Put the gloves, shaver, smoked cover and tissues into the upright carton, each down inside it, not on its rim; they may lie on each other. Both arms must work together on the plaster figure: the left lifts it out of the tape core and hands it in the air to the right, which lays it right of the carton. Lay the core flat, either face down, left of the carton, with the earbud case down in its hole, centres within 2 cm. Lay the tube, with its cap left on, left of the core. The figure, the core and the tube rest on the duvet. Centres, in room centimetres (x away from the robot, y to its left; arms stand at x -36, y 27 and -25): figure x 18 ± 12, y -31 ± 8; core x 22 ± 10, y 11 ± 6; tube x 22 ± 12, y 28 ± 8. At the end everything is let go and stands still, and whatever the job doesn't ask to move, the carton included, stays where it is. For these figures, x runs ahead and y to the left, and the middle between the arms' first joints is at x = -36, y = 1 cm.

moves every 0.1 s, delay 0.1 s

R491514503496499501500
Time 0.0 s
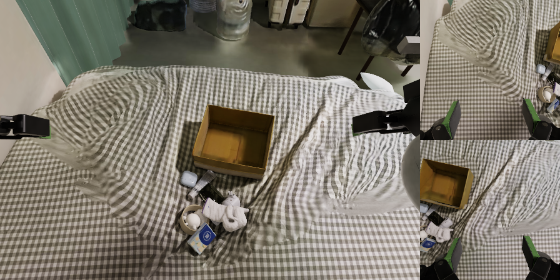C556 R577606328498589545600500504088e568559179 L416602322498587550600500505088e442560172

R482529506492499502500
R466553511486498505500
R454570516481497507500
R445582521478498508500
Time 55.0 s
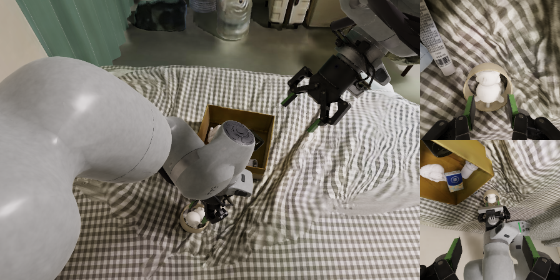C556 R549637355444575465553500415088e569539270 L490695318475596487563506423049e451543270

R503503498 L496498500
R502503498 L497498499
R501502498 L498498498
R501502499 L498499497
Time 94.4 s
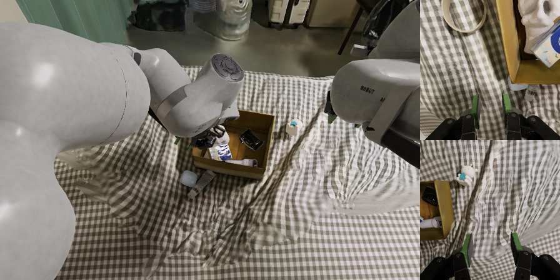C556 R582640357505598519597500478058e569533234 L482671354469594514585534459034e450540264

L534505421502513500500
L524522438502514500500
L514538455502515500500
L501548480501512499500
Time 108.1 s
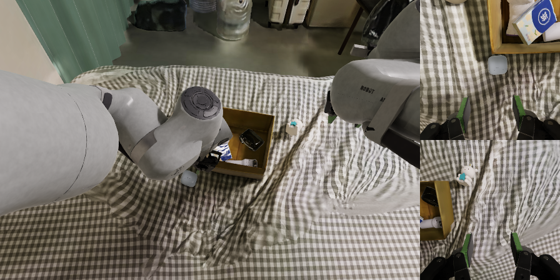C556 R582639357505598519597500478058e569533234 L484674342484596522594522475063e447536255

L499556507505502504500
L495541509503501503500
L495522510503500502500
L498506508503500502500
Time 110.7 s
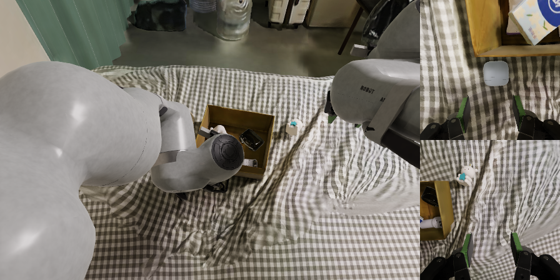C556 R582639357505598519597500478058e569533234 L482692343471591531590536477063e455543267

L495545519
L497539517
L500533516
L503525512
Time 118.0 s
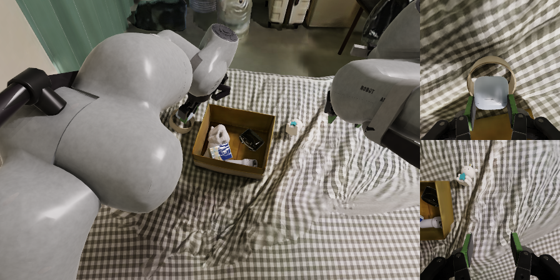C556 R582639357505598519597500478058e569533234 L479684397468594505553513584048e464567293

L496498501
L497498501
L498499500
hold
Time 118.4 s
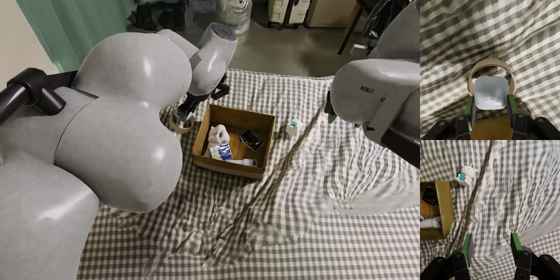C556 R582639357505598519597500478058e569533234 L478683397467594506552513585048e464567293

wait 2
L498505500
L497510501
L495514501
L494519502
L494520502
L494520502
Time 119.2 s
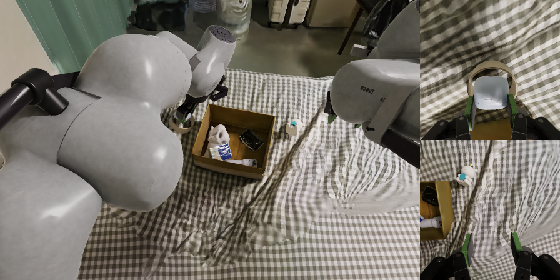C556 R582639357505598519597500478058e569533234 L476687397467594505551514585048e464568294

L496515502
L497510501
L499506501
L499504501
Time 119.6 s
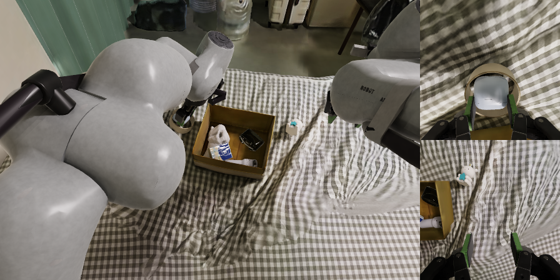C556 R582639357505598519597500478058e569533234 L475689397466594505551514585048e464569295

L499504501501500499514
L499504501501500499508
L499504500500500499508
L499504499
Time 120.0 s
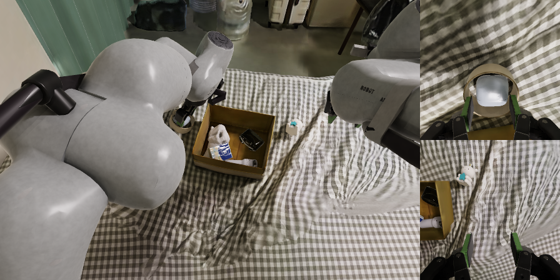C556 R582639357505598519597500478058e569533234 L475689398467594506552513585057e464569295

L499503499
hold
hold
hold
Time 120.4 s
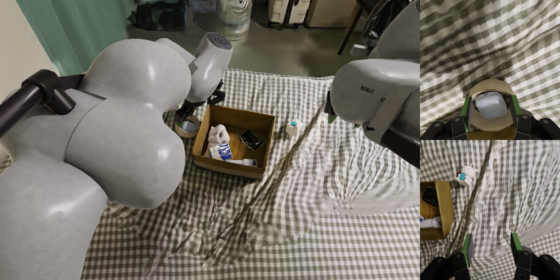C556 R582639357505598519597500478058e569533234 L475690398467594506551513585056e464570295

hold
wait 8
L503490498
L505478497
L497458491
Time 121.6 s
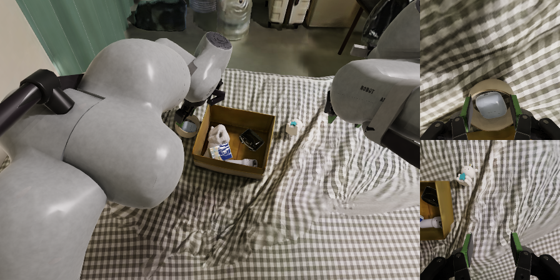C556 R582639357505598519597500478058e569533234 L475690398467594506551513585056e463568294

L488438485
L476423474
L465415464499502501500
L455422452499508499500
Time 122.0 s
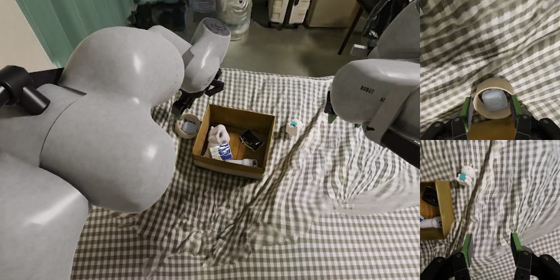C556 R582639357505598519597500478058e569533234 L472674396468595507551511585056e460560288

L448432443499513497500
L442443436499517496500
L440449433499519495500
L440453431500520495500
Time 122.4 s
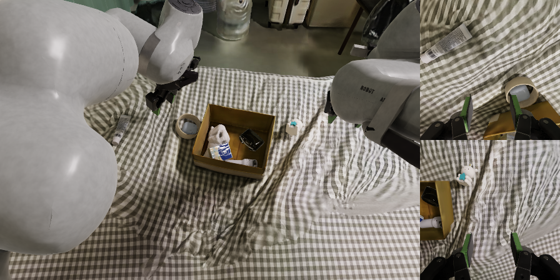C556 R582639357505598519597500478058e569533234 L457657382474596508562510578056e449544272

L441453432501521495500
L443453433501521495500
L444453433501521495500
L446454435501520494500
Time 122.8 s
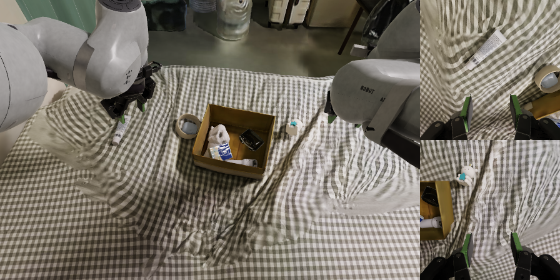C556 R582639357505598519597500478058e569533234 L440646366482598512576506564056e437535250

L448455436502520494500
L457461444501517495500
L466467450501514495500
L482477466500510497500
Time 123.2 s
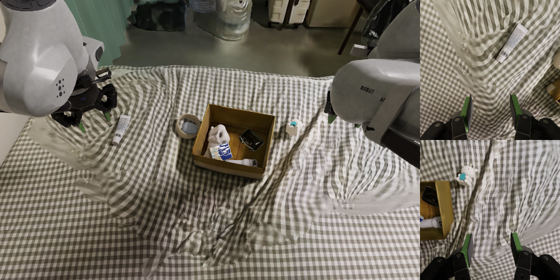C556 R582639357505598519597500478058e569533234 L424634350491598516587500550056e427533228

L492486479500506499500
L499493488499504500500
L500496493499503501500
L499496495
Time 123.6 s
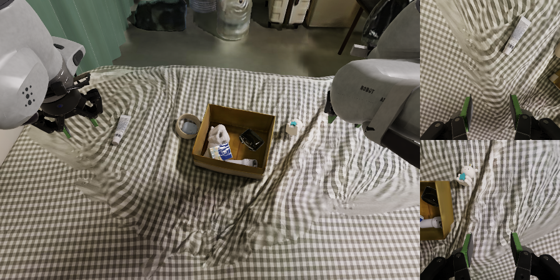C556 R582639357505598519597500478058e569533234 L423633346493598516588499547056e424534221

L499494496
L499494497
L499494497
L499494499
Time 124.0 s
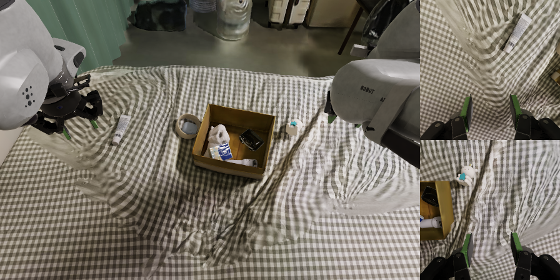C556 R582639357505598519597500478058e569533234 L423632346492598516589500546056e424534221

L499495500
L499498500
L499500501
hold
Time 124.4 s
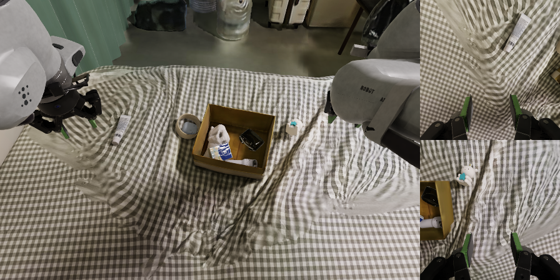C556 R582639357505598519597500478058e569533234 L423631345492598516589500545056e424534220

hold
hold
hold
hold
